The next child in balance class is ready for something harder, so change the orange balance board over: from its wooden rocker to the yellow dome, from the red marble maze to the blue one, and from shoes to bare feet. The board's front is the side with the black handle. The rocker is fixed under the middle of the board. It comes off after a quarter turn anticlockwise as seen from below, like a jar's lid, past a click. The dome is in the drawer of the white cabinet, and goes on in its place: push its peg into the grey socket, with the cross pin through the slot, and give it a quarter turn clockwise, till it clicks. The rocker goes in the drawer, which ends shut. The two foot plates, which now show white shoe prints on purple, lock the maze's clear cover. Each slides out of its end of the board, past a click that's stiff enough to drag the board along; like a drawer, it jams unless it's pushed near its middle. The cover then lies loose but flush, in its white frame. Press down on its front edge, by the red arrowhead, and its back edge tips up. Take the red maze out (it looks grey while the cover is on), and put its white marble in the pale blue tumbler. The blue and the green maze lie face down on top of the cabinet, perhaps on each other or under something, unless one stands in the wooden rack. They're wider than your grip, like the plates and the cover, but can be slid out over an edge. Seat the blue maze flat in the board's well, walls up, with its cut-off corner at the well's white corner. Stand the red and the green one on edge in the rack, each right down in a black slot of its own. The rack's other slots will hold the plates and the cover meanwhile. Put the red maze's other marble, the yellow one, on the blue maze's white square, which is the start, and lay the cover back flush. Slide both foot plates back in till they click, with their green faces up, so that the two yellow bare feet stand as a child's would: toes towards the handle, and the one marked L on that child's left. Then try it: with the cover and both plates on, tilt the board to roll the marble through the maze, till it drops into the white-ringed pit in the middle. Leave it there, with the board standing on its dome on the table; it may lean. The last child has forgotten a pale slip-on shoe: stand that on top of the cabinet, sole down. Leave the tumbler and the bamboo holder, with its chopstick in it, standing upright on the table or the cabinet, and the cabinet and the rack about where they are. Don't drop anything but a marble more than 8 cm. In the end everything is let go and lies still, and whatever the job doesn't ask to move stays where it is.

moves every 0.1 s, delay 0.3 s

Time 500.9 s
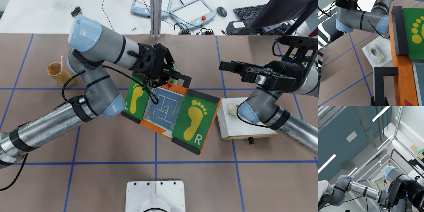C569 R540575301403477497482565574087 L518624325574567507471541414016

L455607483484473533490
L455593480487477530490
L458577480490481526490
L464560481493485521490
L472543485495490516490
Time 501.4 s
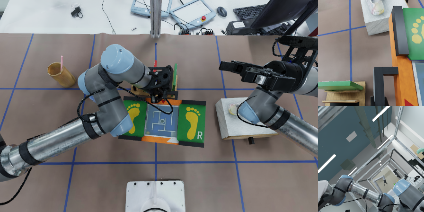C569 R540575301403477497482565574087 L509660324544589510493515401016

L481528489497493510490
L489516493498496506490
L494509496499498503490
L497505497
L499503498
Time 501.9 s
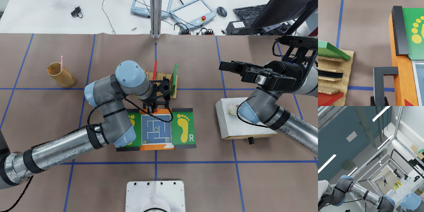C569 R540575301403477496482565574087 L499677319523597508506507400016

L499502498
L500502498
hold
hold
hold
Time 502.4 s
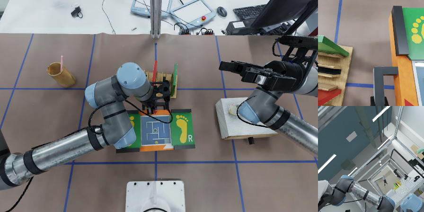C569 R540575301403477496482565574087 L498678319521597508507507400016

hold
L500505501
L500509501500500499490
L500509501
L500512501
